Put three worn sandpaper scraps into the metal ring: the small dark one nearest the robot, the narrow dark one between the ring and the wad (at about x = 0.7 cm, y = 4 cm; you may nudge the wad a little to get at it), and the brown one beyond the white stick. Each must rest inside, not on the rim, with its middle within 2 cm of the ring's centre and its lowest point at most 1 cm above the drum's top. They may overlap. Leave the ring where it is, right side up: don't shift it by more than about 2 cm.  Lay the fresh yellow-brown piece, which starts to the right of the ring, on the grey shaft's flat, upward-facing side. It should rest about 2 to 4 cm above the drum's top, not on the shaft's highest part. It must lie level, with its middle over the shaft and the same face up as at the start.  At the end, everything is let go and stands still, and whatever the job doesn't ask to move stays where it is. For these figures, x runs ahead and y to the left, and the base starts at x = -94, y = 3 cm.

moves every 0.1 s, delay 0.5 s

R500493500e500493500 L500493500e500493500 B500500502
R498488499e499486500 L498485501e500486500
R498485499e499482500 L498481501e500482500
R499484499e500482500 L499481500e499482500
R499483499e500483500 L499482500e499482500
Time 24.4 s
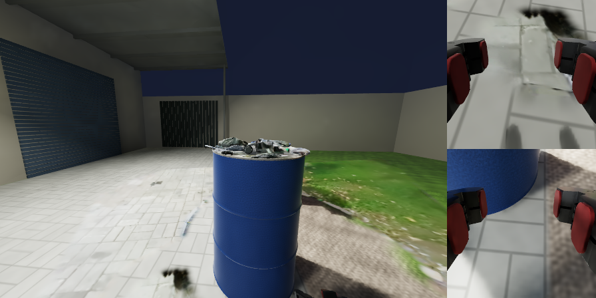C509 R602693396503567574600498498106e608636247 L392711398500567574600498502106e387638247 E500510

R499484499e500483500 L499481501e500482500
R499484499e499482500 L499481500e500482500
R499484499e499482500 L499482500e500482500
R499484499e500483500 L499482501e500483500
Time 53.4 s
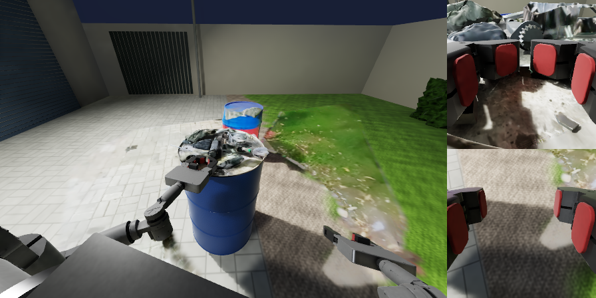C532 R650689351525567570595498469106e611633207 L478630431531518593594505467002e386627296 E518533

L515478527493497501498
L513483530493498502498
L511487533494498502498
L506494535495499501498
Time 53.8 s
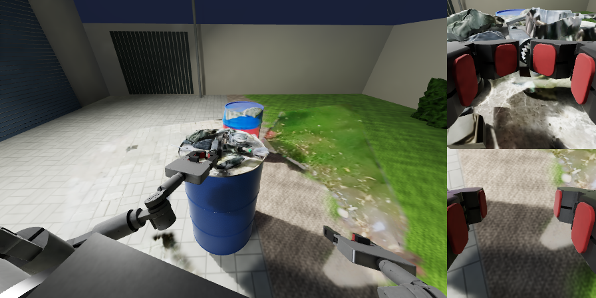C532 R650689351525567570595498469106e611633207 L479622435529524593595506469002e391623305 E518533

L503499536495500501498
L502503534496500501498
L502506534497500500498
L501508525
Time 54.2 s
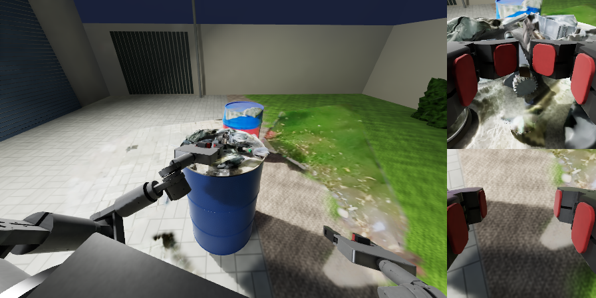C532 R650689351525567570595498468106e611633207 L485615446525535590596505471002e405613321 E518533

L501509515
L500505508
L500500502
hold
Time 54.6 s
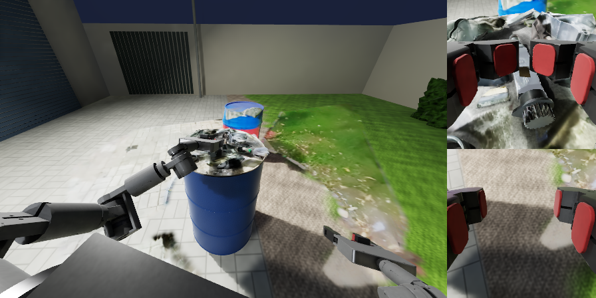C532 R650689351525567570595498468106e611633207 L485617463523543587596505472002e410602330 E518533

hold
L500498501
hold
hold
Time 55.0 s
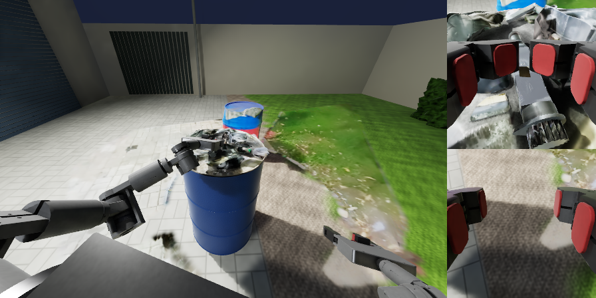C532 R650689351525567570595498468106e611633207 L486620467523543587596505472002e411600331 E518533

L502499500
L503500500
L502499501
hold
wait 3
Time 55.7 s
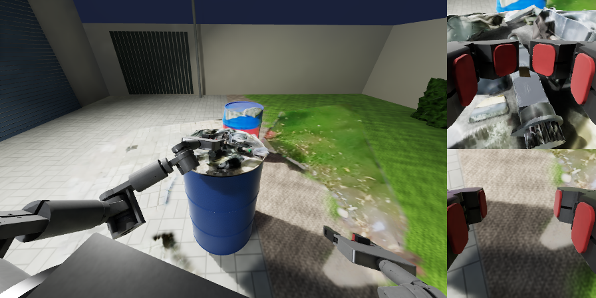C532 R650689351525567570595498468106e611633207 L487620467524543587596505472002e411600331 E518533

L500493498500500500540
L499487496500500500540
L498478494500500500540
L497471492500500500540
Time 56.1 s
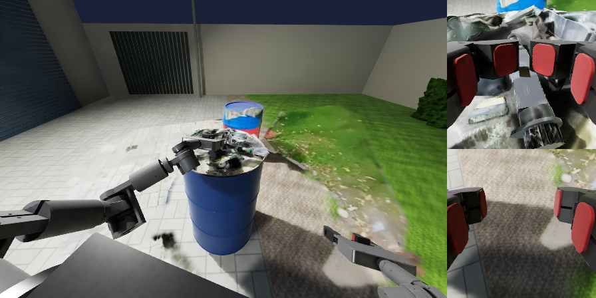C532 R650689351525567570595498468106e611633207 L487620467524543587596505472002e411600332 E518533

L498469491500500500540
L498469491500500500527
L482489481497510506514
L467509471495521512500
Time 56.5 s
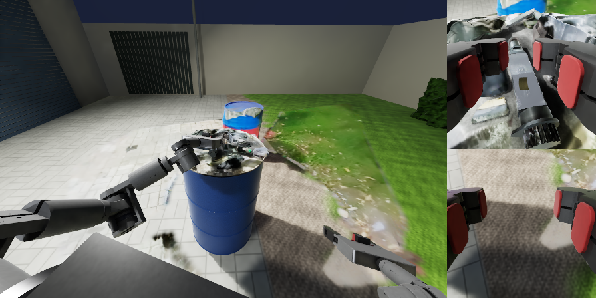C532 R650689351525567570595498468106e611633207 L487616466524543587596504472050e412599332 E518533

L460517468494523513500
L460518467494523513500e429478491
L462517467494524512500
L463515467494524512500
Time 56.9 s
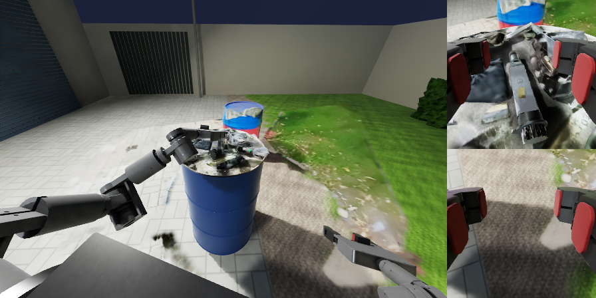C532 R650689351525567570595498468106e611633207 L486603461527543586595506468104e408594335 E518533

L463515466494524512500
L463513466494524512500
L480506480496513506500
L496500495
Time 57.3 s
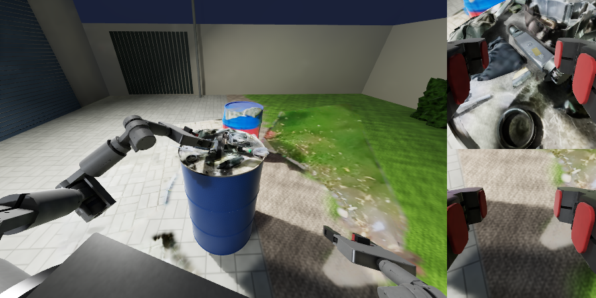C532 R650689351525567570595498469106e611633207 L467611446546558567572520434106e378585333 E518533

hold
hold
hold
L493512501
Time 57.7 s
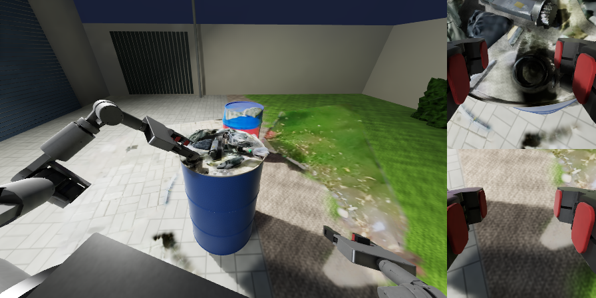C532 R649689351525567570595498469106e611633207 L453616435552570549547525415106e364573330 E518533

L485525503
L489524501
L497517500
L500509500
L500505500
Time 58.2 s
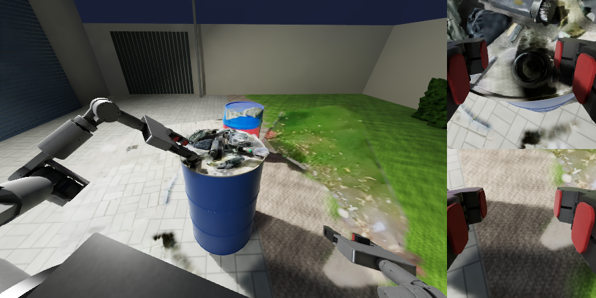C532 R650689351525567570595498469106e611633207 L453616435553570548546524415106e363572330 E518533

L500504500
L499504500
L503502501
L506501501
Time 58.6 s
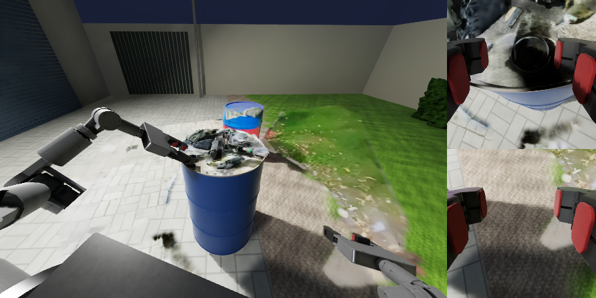C532 R650689351525567570595498469106e611633207 L449625435553570548546523414106e361576327 E518533

L509501501
L511500501
L511500501501499500500
L510501502501498499500
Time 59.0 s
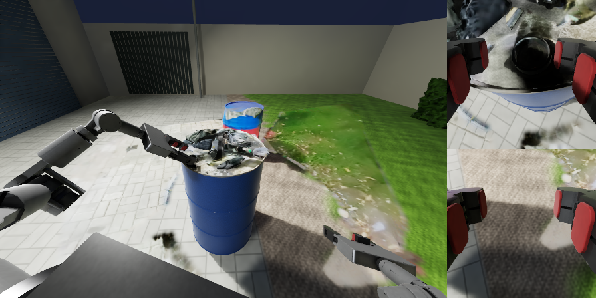C532 R650689351525567570595498469106e611633207 L450625436553569549547524415106e361577327 E518533

L510501502501497499500
L510501501501497499500
L508501501501496499500
L508501501501495498500
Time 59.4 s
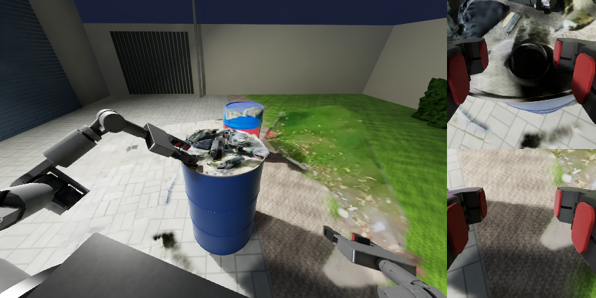C532 R650689351525567570595498469106e611633207 L454625437553569549548524415106e363578328 E518533

L508501500502494498500
L508501500502492498500
L507501499502491498500
L506501499502490498500
